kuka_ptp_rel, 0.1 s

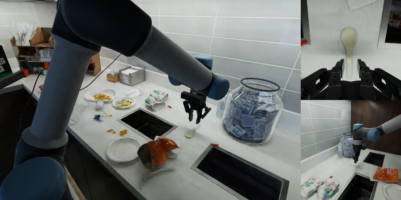R joints -193 -62 95 -122 -90 161, 642 -8 68, 0 0 -100, -11 99 0, 28. Camera 18 -344 527, 61 64 -47, 72 -69 0

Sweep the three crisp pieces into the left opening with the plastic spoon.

PTP_REL {A1 -0.06, A2 0.83, A3 0.19, A4 -1.05, A5 0.00, A6 -0.07}
